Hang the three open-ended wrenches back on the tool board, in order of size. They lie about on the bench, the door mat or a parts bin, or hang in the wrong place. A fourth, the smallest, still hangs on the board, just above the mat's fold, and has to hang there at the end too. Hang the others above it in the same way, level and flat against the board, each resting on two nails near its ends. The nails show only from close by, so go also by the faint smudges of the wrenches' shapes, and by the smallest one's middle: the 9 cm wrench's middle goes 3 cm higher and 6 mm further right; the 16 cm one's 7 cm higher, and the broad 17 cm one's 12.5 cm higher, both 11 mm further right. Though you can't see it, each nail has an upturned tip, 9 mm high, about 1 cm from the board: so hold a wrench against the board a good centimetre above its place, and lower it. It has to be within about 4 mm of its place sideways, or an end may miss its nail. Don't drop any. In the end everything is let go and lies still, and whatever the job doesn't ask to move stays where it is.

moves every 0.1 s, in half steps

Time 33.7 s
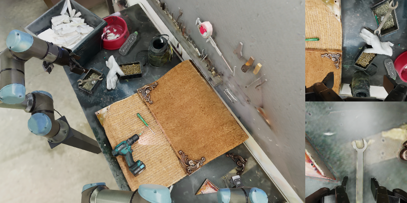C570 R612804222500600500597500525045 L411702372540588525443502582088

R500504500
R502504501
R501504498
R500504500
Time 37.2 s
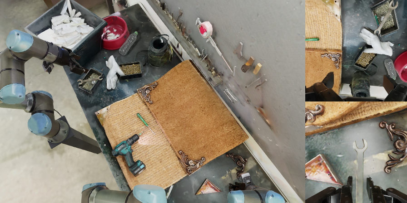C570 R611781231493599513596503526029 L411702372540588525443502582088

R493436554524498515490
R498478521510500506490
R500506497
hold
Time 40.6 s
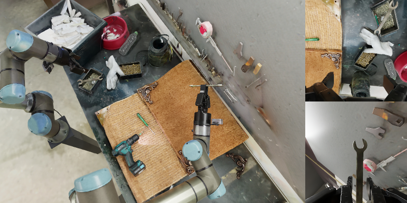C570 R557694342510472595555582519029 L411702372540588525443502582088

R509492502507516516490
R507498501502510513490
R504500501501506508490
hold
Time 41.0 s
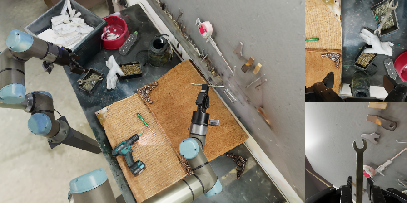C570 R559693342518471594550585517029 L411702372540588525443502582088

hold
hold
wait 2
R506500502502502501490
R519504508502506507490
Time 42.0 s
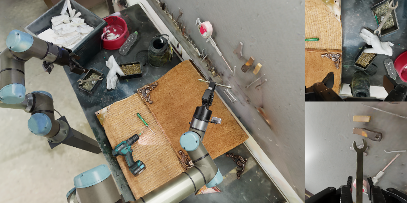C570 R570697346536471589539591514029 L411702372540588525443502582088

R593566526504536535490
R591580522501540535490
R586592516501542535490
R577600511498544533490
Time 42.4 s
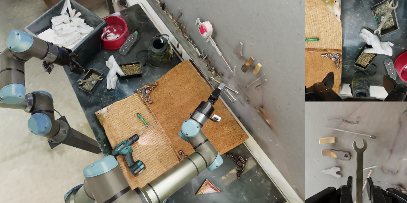C570 R586710350562480576521597508029 L411702372540588525443502582088

R566602503497542531490
R552600497494540529490
R539594491493536523490
R527582489492530519490
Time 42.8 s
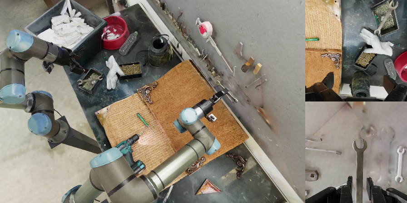C570 R595727349581495558506600501029 L411702372540588525443502582088

R516564490494522513490
R510540495495514509490
R504522498497506503490
R503510500
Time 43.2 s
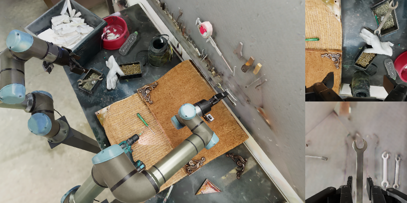C570 R597733348586500551501600498029 L411702372540588525443502582088

R500508500
R501506498
R501506498
R501504498
R500504500
hold
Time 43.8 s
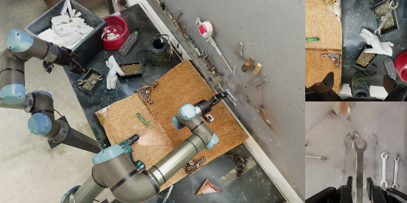C570 R597733348586500551501600498029 L411702372540588525443502582088

hold
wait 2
R517504511
R554510535
R584518553
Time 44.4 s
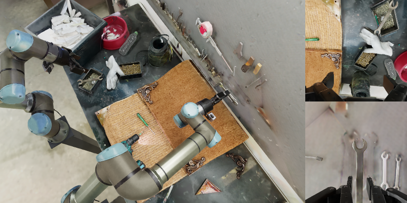C570 R603735352586500551501600498029 L411702372540588525443502582088

R576516546
R539512522
R509502505
hold
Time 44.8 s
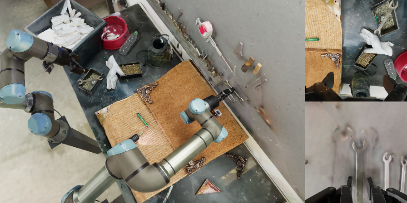C570 R610737356586500551501600498029 L411702372540588525443502582088

hold
R500494500
R500494500
R500494500
R500494500
R500496500
hold
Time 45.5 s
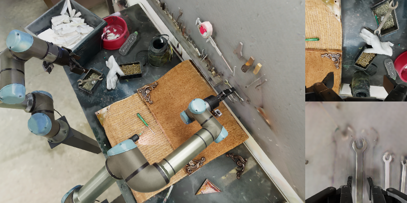C570 R610737356586500551501600498029 L411702372540588525443502582088

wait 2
R501498498
R503498500
hold
R504498501
R503506500
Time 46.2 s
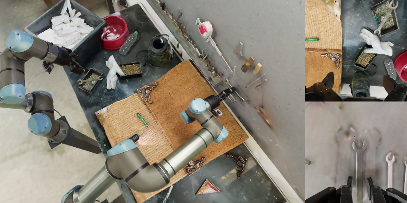C570 R610735356586500551501600498029 L411702372540588525443502582088

R503506500
R502512501
R502510501
R502508501
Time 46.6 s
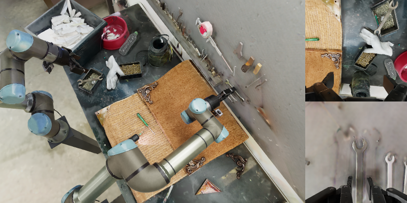C570 R610736356586500551501600498029 L411702372540588525443502582088

R502504501
hold
hold
R502500501
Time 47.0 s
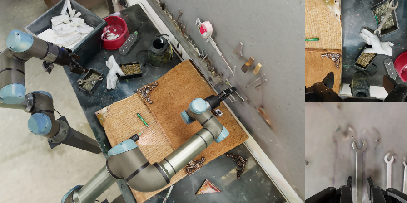C570 R611736356586500551501600498029 L411702372540588525443502582088

hold
hold
R502500501
hold
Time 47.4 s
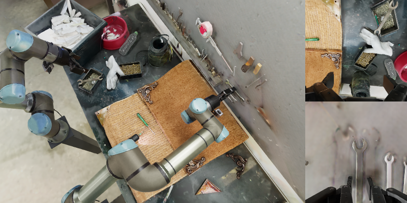C570 R611736356586500551501600498029 L411702372540588525443502582088

hold
R502500501
hold
hold
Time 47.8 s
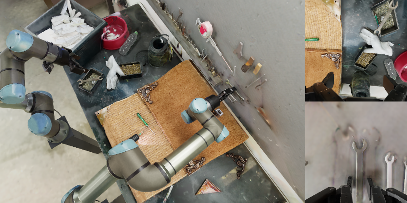C570 R611736357586500551501600498029 L411702372540588525443502582088

R503500500
hold
R500500500
hold
R498500499
hold
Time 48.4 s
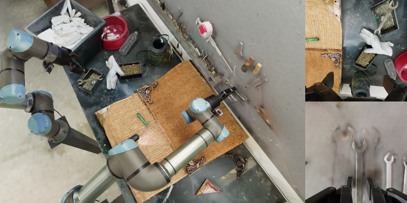C570 R611737357586500551501600498029 L411702372540588525443502582088

hold
R498494499
R498496499
hold
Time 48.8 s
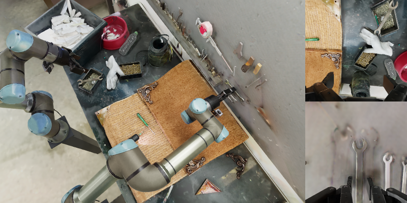C570 R611737356586500551501600498029 L411702372540588525443502582088

R500500497
R501500496
R502500494
R504498495
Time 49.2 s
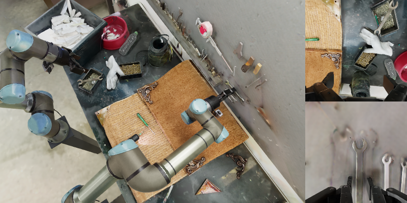C570 R611737356586500551501600498029 L411702372540588525443502582088

R501498496
R501498496
R501498496
R504498495
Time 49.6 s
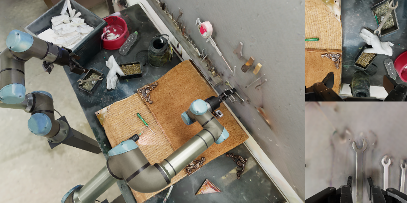C570 R611738355586500551501600498029 L411702372540588525443502582088

R504500495
R502500494
R502500494
R501498496
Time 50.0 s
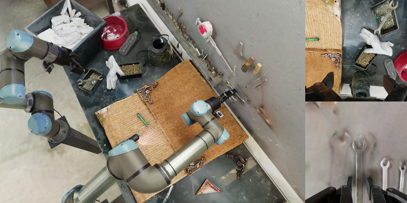C570 R612738354586500551501600498029 L411702372540588525443502582088

R501498498
R500500500
R500502500
hold
R500506500
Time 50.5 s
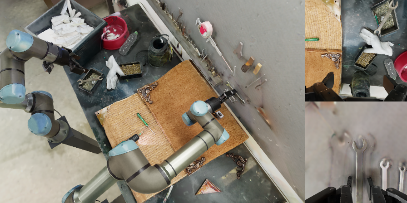C570 R612738354586500551501600498029 L411702372540588525443502582088

R500506500
R500506500
R500508500
R500508500
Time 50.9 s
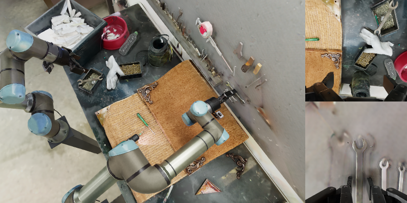C570 R612739354586500551501600498029 L411702372540588525443502582088

R500510500
R500510500
R500510500
R500510500
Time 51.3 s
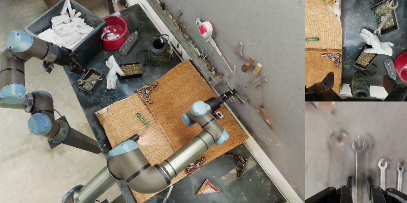C570 R612739354586500551501600498029 L411702372540588525443502582088

R500512500
R500512500
R500512500
R500512500
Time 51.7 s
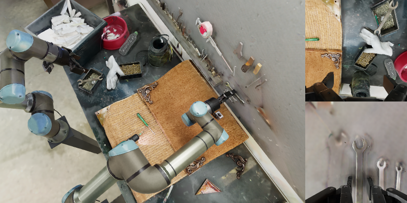C570 R612740354586500551501600498029 L411702372540588525443502582088

R500512500
R502514501
R502514501
R500514500
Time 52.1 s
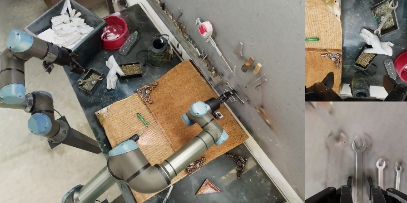C570 R612740354586499551502600498029 L411702372540588525443502582088

R500500500
hold
R500498500
hold
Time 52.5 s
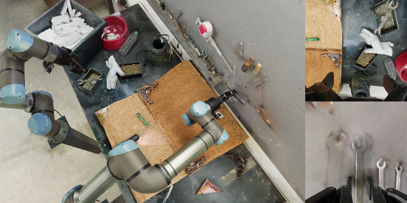C570 R612740354586500551501600498029 L411702372540588525443502582088

hold
hold
R500500500501500498514 L492494506
R500500500501500498509 L486488514
R500502500501500498509 L479482519
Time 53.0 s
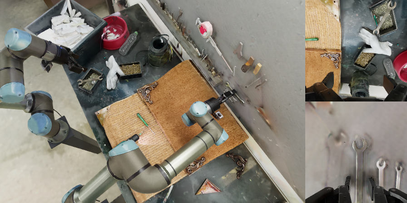C570 R612740354586499551502600499037 L409701374540588525443502582088

L479484519
R500498500 L479482519
L479484519
L480484520
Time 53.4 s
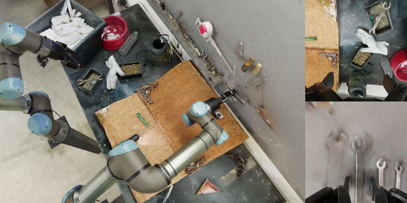C570 R612740354586499551502600499037 L405698377540588525443502582088

L479484519
R500498500 L480482520
L479482519
L479484519
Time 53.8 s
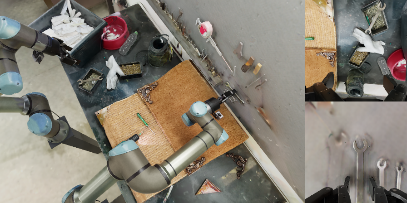C570 R612740354586499551502600499037 L402695381540588525443502582088

R500498500 L480484517
L480484517
R498498499 L482484519
L479484519
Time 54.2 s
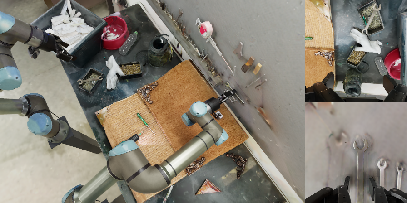C570 R612739354586499551502600499037 L399693383540588525443502582088

R497498497 L479482519
L479482519
R497502497 L482484519
R494500498 L480484520
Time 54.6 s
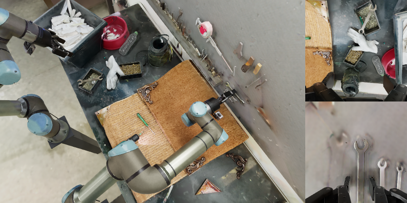C570 R612739354586499551502600499037 L395690387540588525443502582088

R491500495 L479484519
R490500494 L479482519
R490500494 L479484519
R488500495 L479482519
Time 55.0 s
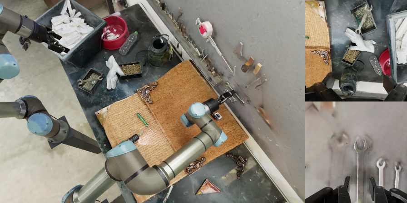C570 R610739352586499551502600499037 L391686391540588525443502582088

R490500497 L479484519
R485494493 L483486517
R481486489500498500500 L484488515
R475480486500496500500 L486488514
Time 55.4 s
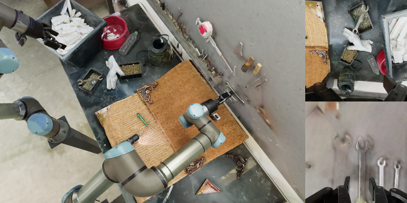C570 R607738351586499552502600499037 L387684394540588525443502582088

R475480486501494498500 L484486513
R478482486 L486488514
R478482486501496498500 L486488514
R476482488501496498500 L486488514
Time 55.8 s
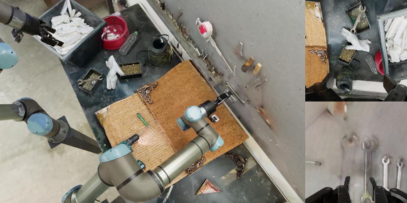C570 R604735349584498554503600499037 L385682396540588525443502582088

R475482486 L484486513
R484488491498498499500 L489490509
R484488491500496497515 L489492509
R482486490500492497515 L488492511
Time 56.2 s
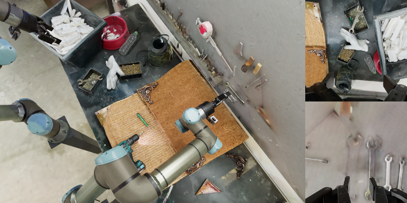C570 R599732347583497556504600500045 L383680398540588525443502582088

R476482485503490497514 L484488513
R476480485501492498500 L486486514
R475482486501492498500 L486486514
R475480486501492498500 L484488515
